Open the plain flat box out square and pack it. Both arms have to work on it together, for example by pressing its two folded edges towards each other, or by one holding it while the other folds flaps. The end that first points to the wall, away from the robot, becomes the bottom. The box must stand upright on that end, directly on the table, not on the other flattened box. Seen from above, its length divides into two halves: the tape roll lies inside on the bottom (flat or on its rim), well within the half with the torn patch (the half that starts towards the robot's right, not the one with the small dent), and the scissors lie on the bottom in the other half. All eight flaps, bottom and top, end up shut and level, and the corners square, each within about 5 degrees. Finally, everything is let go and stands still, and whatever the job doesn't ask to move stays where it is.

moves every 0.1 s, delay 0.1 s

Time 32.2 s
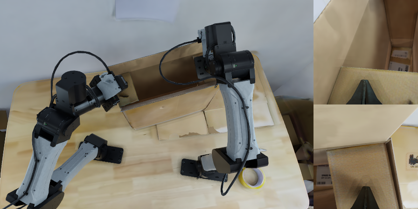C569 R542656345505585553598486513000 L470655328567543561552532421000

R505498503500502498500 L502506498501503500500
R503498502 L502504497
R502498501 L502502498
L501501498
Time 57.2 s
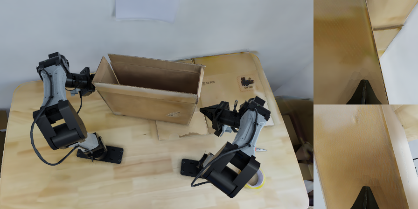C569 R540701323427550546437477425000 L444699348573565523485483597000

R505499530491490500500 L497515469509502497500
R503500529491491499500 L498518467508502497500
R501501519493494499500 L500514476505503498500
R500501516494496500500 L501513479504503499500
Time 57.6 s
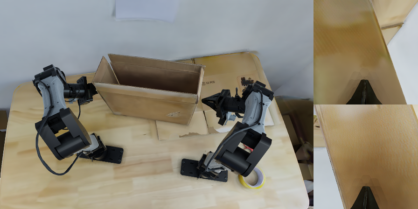C569 R542700333422552535445472421000 L442701340573562529484474595000

R500502514494497501500 L501513480502502499500
R500502516495497501500 L501514478501501498500
R499502512495498501500 L502513482
R495502507496499500500 L506511487
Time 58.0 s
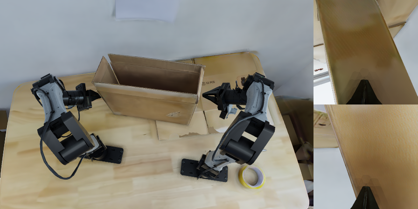C569 R543699338421552531448468421000 L441703335573560531484471594000

R492502503497499500500 L509508490
R489503502 L511507492
R489503502 L513507493497500498500
R488502501 L514507493497500498500
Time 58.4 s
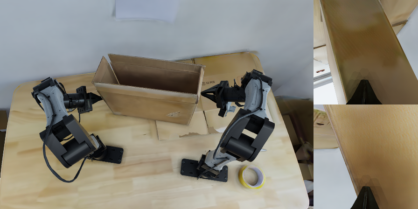C569 R541700340420553529449467421000 L442704333573560532485468594000

R487502499 L515507494496499497500
R489501498 L511507494495499497500
R491501495 L509508494494499496500
R492502494 L508508495494500496500
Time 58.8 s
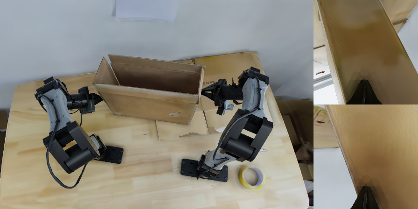C569 R540700341421553530448467421000 L444703333572561533485467593000

R492502494 L508508495495500496500
R492502494 L508508495495501497500
R492502494 L508508495495501497500
R493502495 L506506495496501497500
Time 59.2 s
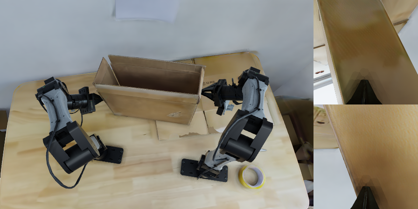C569 R540700341421554530448467421000 L445704333573561532485469594000

R494501496 L504505497497500497500
R496501498 L503503498
R497500499 L502502499
hold
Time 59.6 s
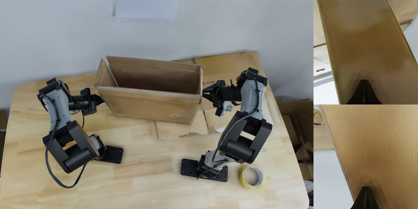C569 R539700340421554529448466421000 L446705332574560531484471594000

hold
hold
hold
hold
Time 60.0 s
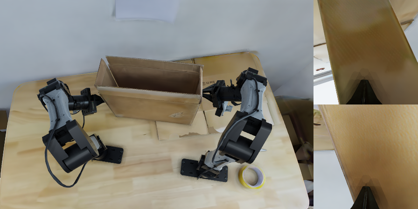C569 R539700340421554529448466421000 L446705332574560531484472594000

hold
hold
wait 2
R507497499510492487500 L493498501505503510500
R514495498519483474500 L486497502509506519500
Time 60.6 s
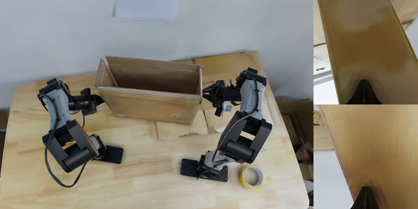C569 R538700340421554529449467421000 L446705332574560531484472594000

R517488497528475462540 L478495503511509527500
R520482498533472455540 L470492505512510532500
R522470495536472452537 L464490506510510534500
R522461491536473451515 L462490505507509534500
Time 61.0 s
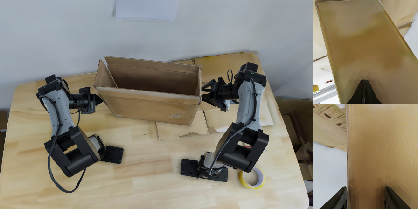C569 R539696336435570529467509406046 L442704332563572530499462592000

R522449487537473450507 L460488503505508533500
R521442484536474449500 L459486502505508533500
R520436481536475449500 L457484502506506533500
R520433479536476450500 L456482502508505532500
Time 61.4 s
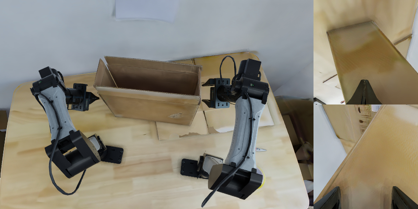C569 R540679329458578545507553415053 L434701333546584529516460590000

R520434478536476451500 L454478501509503532500
R519436477536475451500 L452476501509501531500
R516448478535472454500 L445471501509498532500
R513457480534469456500 L440468501509495533500
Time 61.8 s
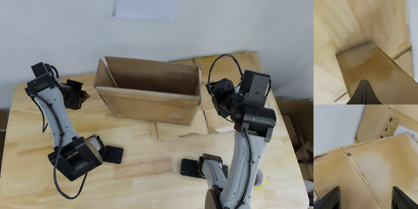C569 R542660320473569568552569450053 L425696334527590535528458586000

R498471486534463460500 L434463500506494535500
R481480492533456464500 L429459500504494537500
R461490497530451466500 L428457500503494535500
R451493501530451468500 L429459498501493532500
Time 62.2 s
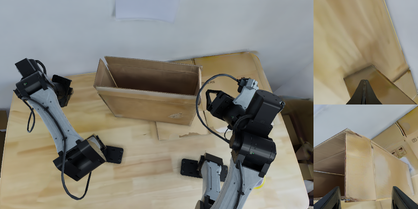C569 R539654316465552578584555501053 L410686335501591542535461585000

R444495503529451470500 L434460496502494527500
R445498504528455472500 L437459495504495524500
R445500508526455476500 L440459495505496520500
R446502512524456479500 L443459496505498518500
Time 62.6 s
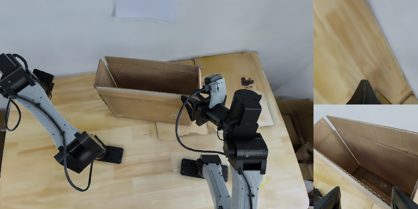C569 R518651316433540563574523563053 L393677335484588544537464586000

R443504518521453483500 L445458497505499515500
R438504519520450485500 L448457497505500513500
R458496514517464491500 L463467496503500510500
R481486507516480496500 L479478495502501508500
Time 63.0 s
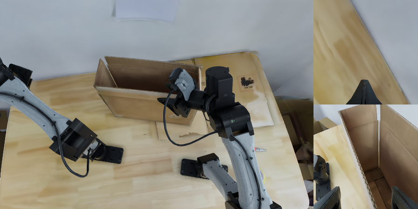C569 R498657322416546528535508593053 L379669336477584548538462584000

R497482501514492499500 L489485494501500507500
R501480501511497500500 L489486493501499508500
R502486503508499500500 L488486492500498508500
R503487504507501500500 L488486492500497507500
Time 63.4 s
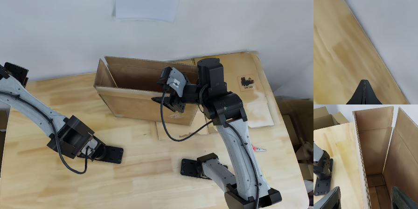C569 R496655322414544525528500596053 L379668336477584550541462583000

R502491504505501500500 L490488493500498507500
R502495504 L493493494499498505500
R502497504 L496497496499498503500
R502499504 L497497497
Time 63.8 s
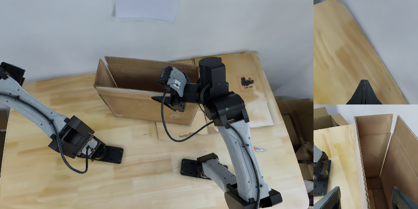C569 R496652322414543526527496596053 L377666335474583550541463583000

R501500503 L498497498
R501500503 L499497499
R501500503 L500497500
R501501502 L500498500
